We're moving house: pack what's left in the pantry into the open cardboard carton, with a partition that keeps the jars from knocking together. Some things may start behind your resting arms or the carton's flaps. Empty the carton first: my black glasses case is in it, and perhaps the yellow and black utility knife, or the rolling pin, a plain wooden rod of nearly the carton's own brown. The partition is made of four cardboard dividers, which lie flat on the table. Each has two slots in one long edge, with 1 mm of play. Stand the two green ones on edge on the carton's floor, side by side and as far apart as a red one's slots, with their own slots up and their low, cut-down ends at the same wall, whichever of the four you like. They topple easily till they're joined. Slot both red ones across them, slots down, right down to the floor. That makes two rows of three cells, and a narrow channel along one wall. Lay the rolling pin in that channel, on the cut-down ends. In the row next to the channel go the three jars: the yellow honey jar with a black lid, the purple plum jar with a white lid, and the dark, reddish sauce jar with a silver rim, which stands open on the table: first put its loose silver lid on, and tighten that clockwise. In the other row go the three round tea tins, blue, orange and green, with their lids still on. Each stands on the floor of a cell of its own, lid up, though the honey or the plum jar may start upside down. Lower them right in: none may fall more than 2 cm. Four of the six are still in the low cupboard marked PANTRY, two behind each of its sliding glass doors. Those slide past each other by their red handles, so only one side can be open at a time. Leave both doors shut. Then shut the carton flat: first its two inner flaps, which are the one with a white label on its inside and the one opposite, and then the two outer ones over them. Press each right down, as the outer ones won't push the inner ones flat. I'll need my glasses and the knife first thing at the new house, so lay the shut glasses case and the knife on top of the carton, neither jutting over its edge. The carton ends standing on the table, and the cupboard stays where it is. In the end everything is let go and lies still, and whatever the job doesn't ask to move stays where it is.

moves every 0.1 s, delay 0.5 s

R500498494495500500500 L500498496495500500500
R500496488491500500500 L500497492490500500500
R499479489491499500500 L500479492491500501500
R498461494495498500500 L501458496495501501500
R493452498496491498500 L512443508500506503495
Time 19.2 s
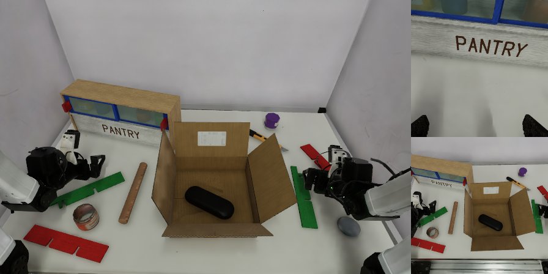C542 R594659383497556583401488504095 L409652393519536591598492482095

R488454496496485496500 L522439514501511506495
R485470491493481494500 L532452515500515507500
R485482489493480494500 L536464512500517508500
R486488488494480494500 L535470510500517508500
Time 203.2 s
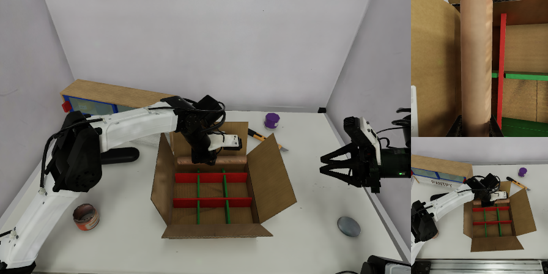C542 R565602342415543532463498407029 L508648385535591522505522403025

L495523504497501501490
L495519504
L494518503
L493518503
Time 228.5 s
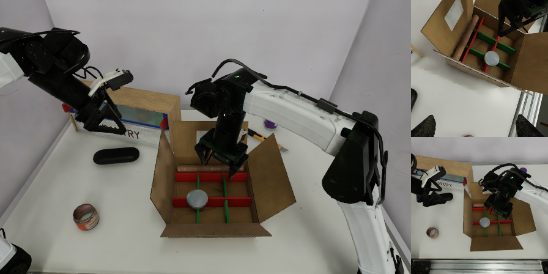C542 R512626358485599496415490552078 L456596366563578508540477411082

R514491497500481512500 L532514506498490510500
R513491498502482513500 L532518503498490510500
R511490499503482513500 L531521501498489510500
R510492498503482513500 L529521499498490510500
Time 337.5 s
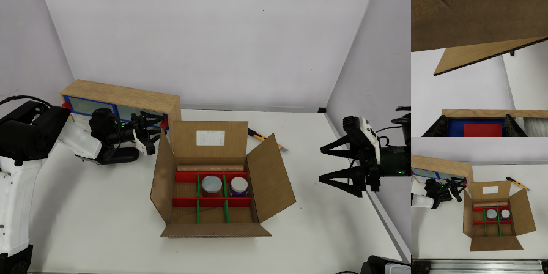C542 R564602342415543532465500406085 L469634411595498532502600501058

L499504502
L499502501
hold
hold
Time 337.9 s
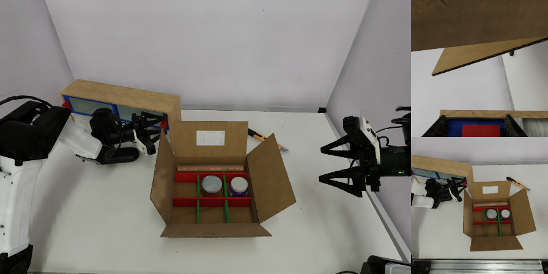C542 R564602342415543532465500406085 L469635412595498532502600500058

L500499500501501500467
L500499500501501500467
L500499499501501500479
L501501498500501500493
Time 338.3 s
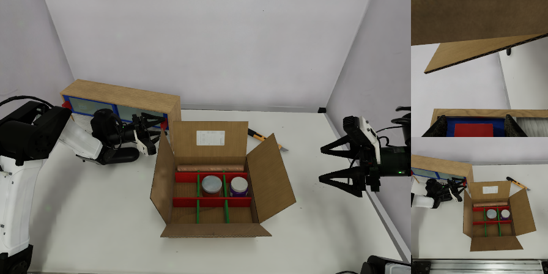C542 R564602342415543532465500406085 L469636412595499533501600499058

L501501499499501500493
L501501499499501500493
hold
hold
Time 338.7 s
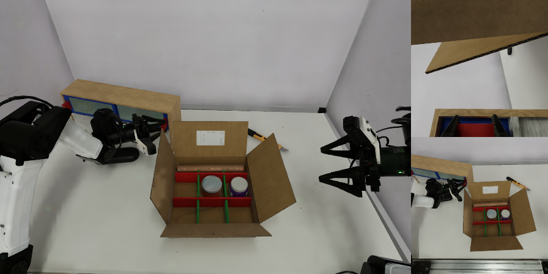C542 R564602342415543532465500406085 L469636412595499533501600500032

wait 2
L491501500500501500490
L483501500500503500490
L471501503500503500504
L459501506499503500500
L452502507499503500490
L451502508499503500490
L453502508499503500504
L454502507
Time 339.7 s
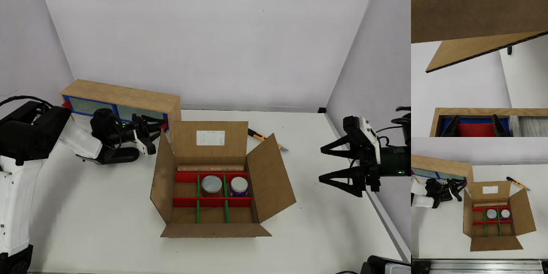C542 R564602342415543532465500406085 L468636412595499532501600500032

L455502508499502500490
L458502507
L469502505498501500504
L473502504
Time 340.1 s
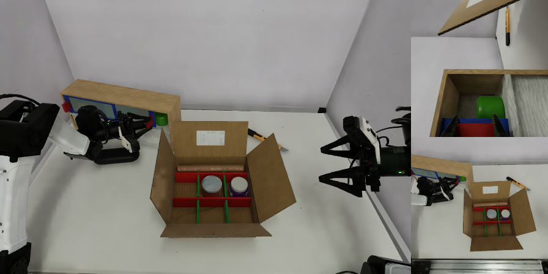C542 R564602342415543532465500406085 L455636416595499532501600500032

L477502503498500500490
L478501503
L478502503498500500504
L480501503
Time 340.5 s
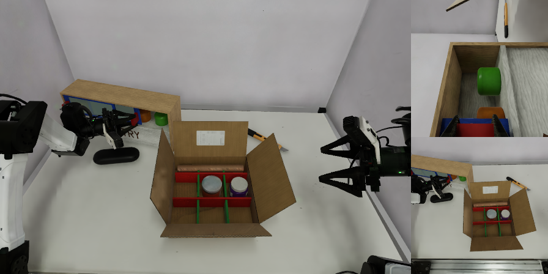C542 R564602342415543532465500406085 L441636420595499531501600500032

L482501503499500500490
L485501502
L486501502499499500504
L486501503
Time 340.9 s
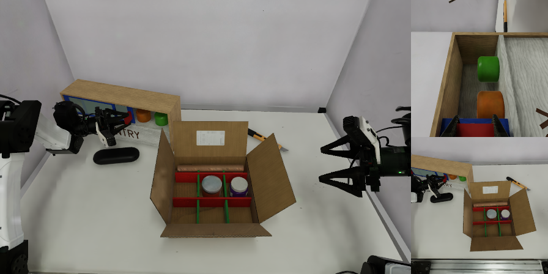C542 R564602342415543532465500406085 L436636421595499531501600500032

L485501504499498500490
L486501504
L488501503499498500504
L491501502
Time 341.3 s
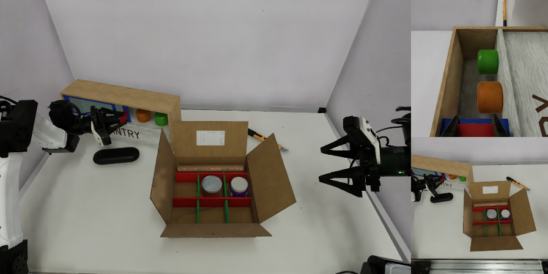C542 R564602342415543532465500406085 L433636422595499531501600500032

L492501502499498500490
L492501502
L492501502499498500504
L492501502
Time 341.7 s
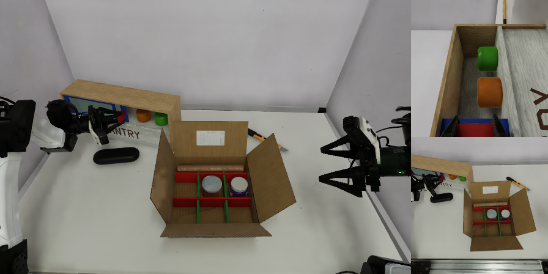C542 R564602342415543532465500406085 L431636422595499531501600500032

L493501501499499500490
L495501500
L497501500
L499501499499499500504
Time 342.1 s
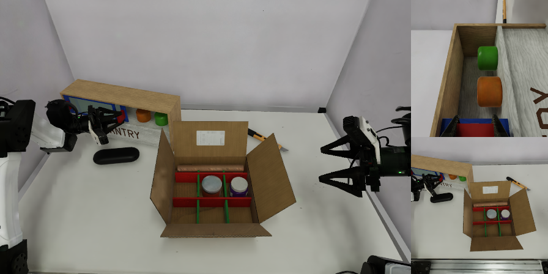C542 R564602342415543532465500406085 L430636422595499531501600500032

L499501499
L499501499499500500490
L500501499499500500526
L500501499499500500526
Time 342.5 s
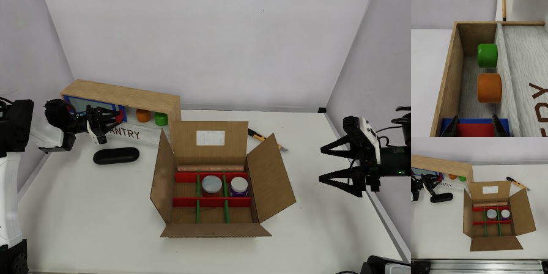C542 R564602342415543532465500406085 L429636423595499531501600500032

L501500499500500500521
L505499498
L507498497
L507498497
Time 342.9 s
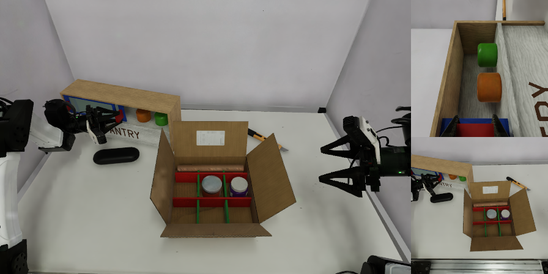C542 R564602342415543532465500406085 L429636423595499532501600500036

L497498490502502500500
L485496483503503500500
L475495476501503500500
L466490474500502499500
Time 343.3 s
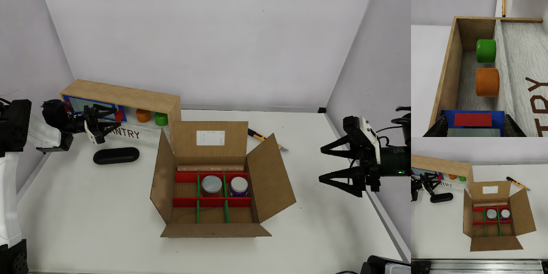C542 R564602342415543532465500406085 L427636423594499533501600498057

L479484470493502497508
L497481467487503495508
L520475471482502493505
L533471478480500492500
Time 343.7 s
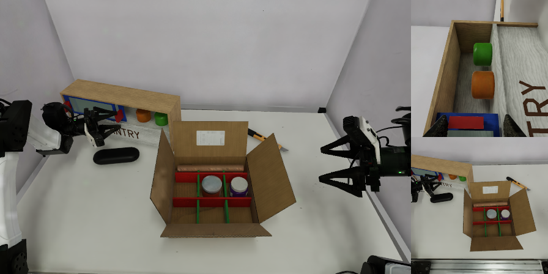C542 R564602342415543532465500406085 L425639420595499532501600497057

L539475485478497491500
L539480492476493491500
L534485497475489491500
L530487501475487491500
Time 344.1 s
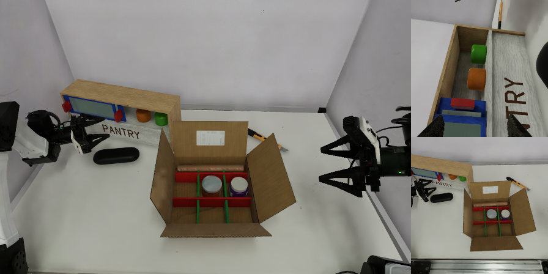C542 R564602342415543532465500406085 L419639413594500534505599487064

L525489503475485491500
L522491504474484490500
L518494505474483490500
L515495506475482490500
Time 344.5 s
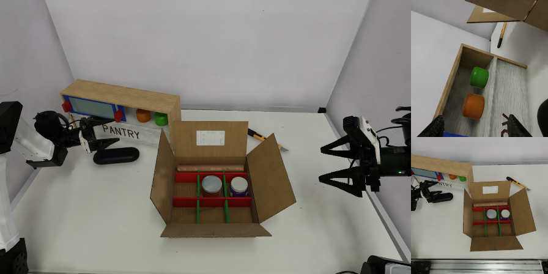C542 R564602342415543532465500406085 L432636405594501533511593466064

L512496508476481490500
L509497509477480490500
L506497510478479490500
L504497510479478489500
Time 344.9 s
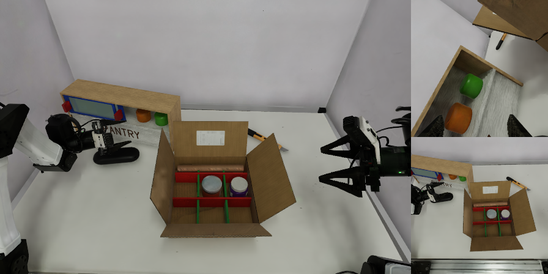C542 R564602342415543532465500406085 L441636404590504543522581446064

L501496511481477489500
L499495511482477488500
L496493511484476488500
L494492511485475487500
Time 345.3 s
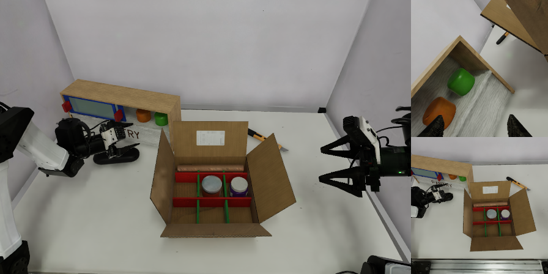C542 R564602342415543532465500406085 L446638404583510554536564433064

L493490510486474487500
L492489510488474486500
L490488509489473486500
L488487509491472485500
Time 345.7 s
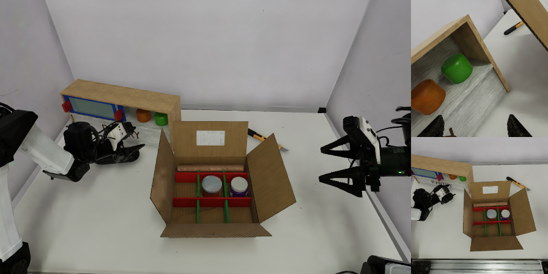C542 R564602342415543532465500406085 L448642405571519568555544430064

L485486508492471485500
L484484508494471484500
L483483507496471484500
L483482507497471484500
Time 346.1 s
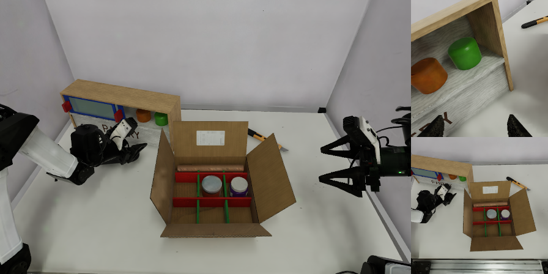C542 R564602342415543532465500406085 L448644406559525577571531436064

L484481507499473485500
L485480507501475485500
L489477513503479487500
L494474519504483488500
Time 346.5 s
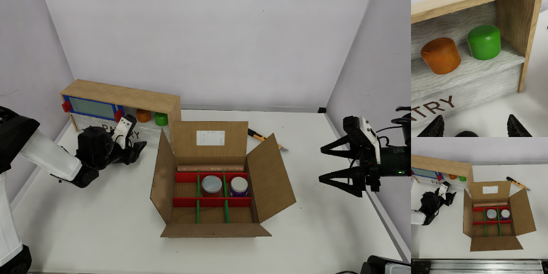C542 R564602342415543532465500406085 L446645407541529586587517453064

L498473519505488490500
L502473521507493492500
L504479518506496494500
L505482518505498496500
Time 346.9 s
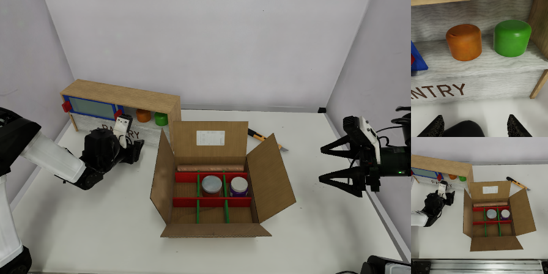C542 R564602342415543532465500406085 L442646408522533592597506475064

L505484519505498496500
L506484518505498496500
L506485518505499496500
L505486517505499497500
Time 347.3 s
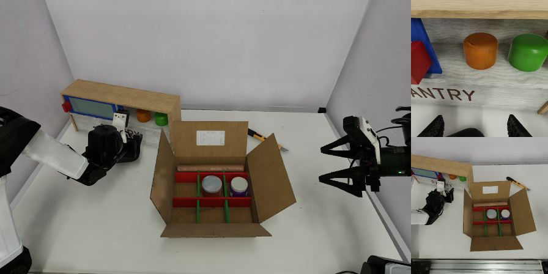C542 R564602342415543532465500406085 L441643411516531594598502483064

L504485515505499497500
L503485512505499497500
L502486511505499497500
L502485510505499497500
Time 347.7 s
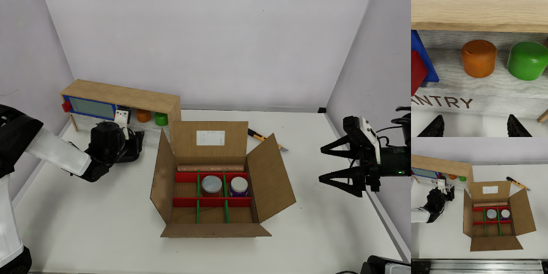C542 R564602342415543532465500406085 L442643414516530594599501483064

L502485510505499496500
L502485510505499496500
L501486509504499497500
L500490507504499497500
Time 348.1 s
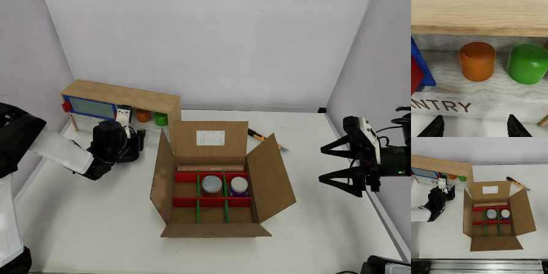C542 R564602342415543532465500406085 L443643415516530594599501483064

L499493504503499498500
L498496502
L498498501
L499498501
hold
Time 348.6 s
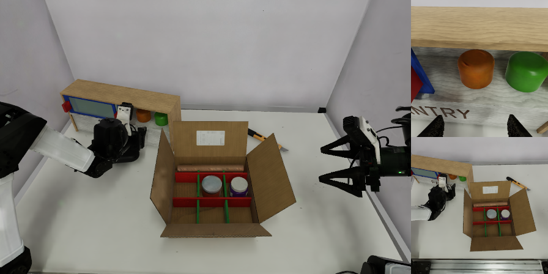C542 R564602342415543532465500406085 L444640417516527595599500483064

hold
hold
L501501508
L503502515499500500500
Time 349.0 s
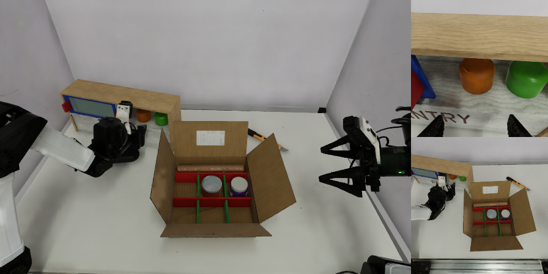C542 R564602342415543532465500406085 L444639418516526595599499484064

L505502523
L505503525
L506506524497501501500
L506509521496502502500
L505511513495502502500
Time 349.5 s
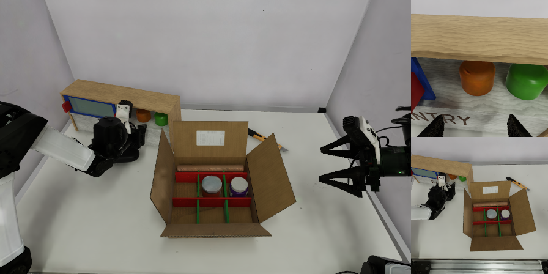C542 R564602342415543532465500406085 L444638419516525596599499484064

L504511510495502502500
L504510508495503502500
L505509509496503502500
L504509507496503502500
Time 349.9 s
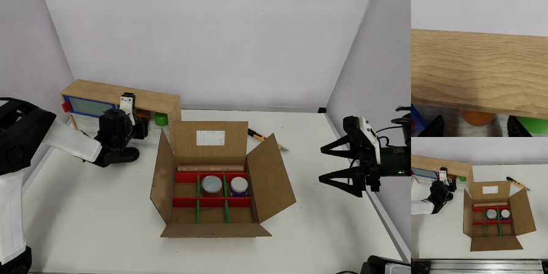C542 R564602342415543532465500406085 L445636428514522596599498486064

L505509506496503502500
L505509505497503502500
L505507506497503501500
L504507506497502501500
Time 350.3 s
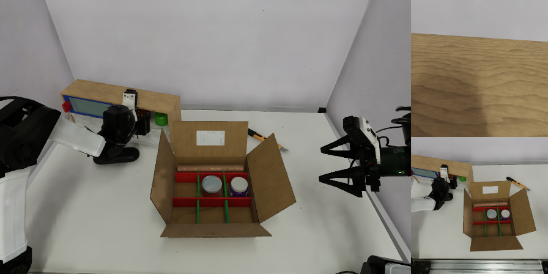C542 R564602342415543532465500406085 L445637433514523596599498486064

L504506504497502501500
L504506502497502501500
L503506499498502501500
L503506499498502501500
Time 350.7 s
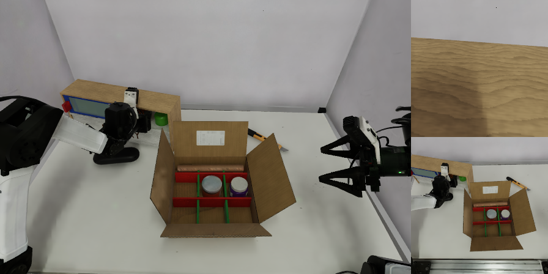C542 R564602342415543532465500406085 L446637435514523596599498486064

L503506499498502501500
L503506499498503501500
L503505499498502501500
L502504499498502501500
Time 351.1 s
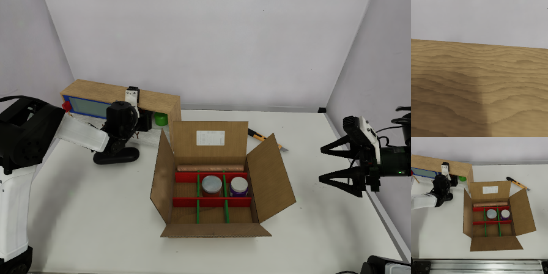C542 R564602342415543532465500406085 L446637436514523596599498486064

L501503499
L501502499
hold
hold
hold
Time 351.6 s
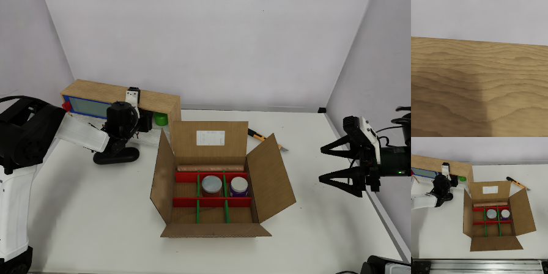C542 R564602342415543532465500406085 L447638436515524596599498485064

L500498500
L500498500
L500498500
L499498500
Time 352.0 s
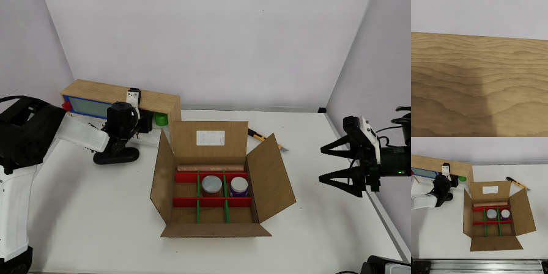C542 R564602342415543532465500406085 L447639436516526595599498484064

L500498500
hold
L500498500501500500471
L500498500501500500471
L500498500501500500481
L500498500500500500484
L500498500500500500484
L500498500500500500484
hold
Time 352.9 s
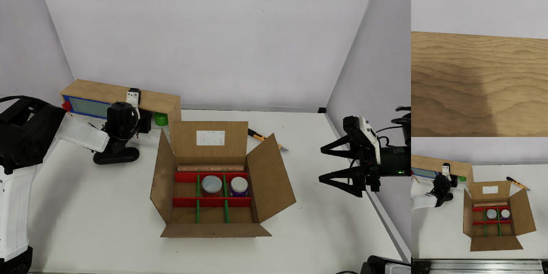C542 R564602342415543532465500406085 L447639436516526595599498484052

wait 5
L498495492501500500490
L496492483
L495491473502500499490
L494491465
L495491462
L496491462503499499490
L497491460503499499490
L498491459503500499490
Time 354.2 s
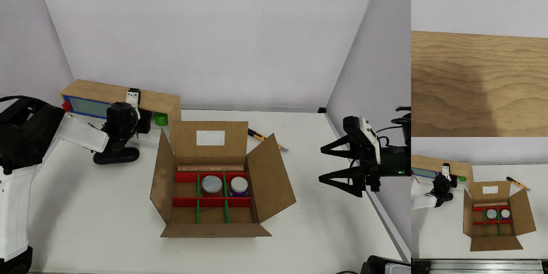C542 R564602342415543532465500406085 L446639435516526595599498484052

L499494457502503501490
L500496456501506503490
L503501460499511506490
L508505464498517508490
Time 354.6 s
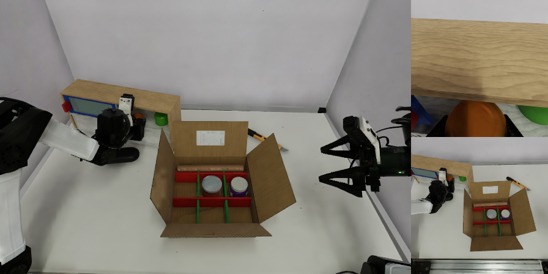C542 R564602342415543532465500406085 L443639425516528595599499484052

L511510468496521510490
L513517467494524512490
L511522465492526512490
L508523464492527512490
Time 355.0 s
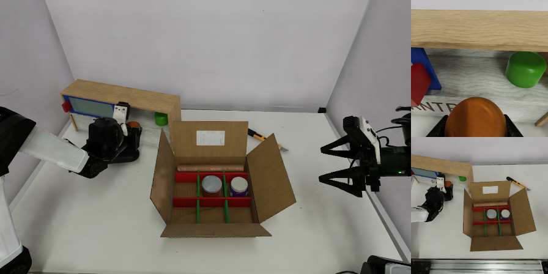C542 R564602342415543532465500406085 L442639413517529594598501481052

L508524461492528512490
L508525459492529511490
L508526455492530509490
L507527452491531508490
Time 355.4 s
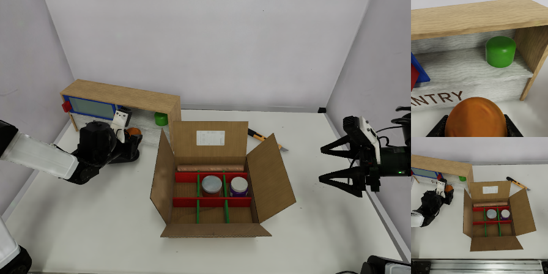C542 R564602342415543532465500406085 L445640404533535588592510462052

L506527448491531506490
L506525445491532504490
L506523440492532501490
L506521437491533499490
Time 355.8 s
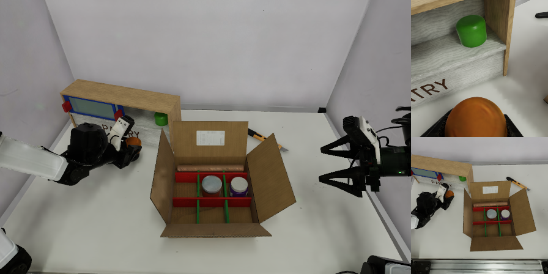C542 R564602342415543532465500406085 L446643397547542578581515443052

L506517434492533496490
L506513433492533493490
L505508431493531489490
L504505429493531486490
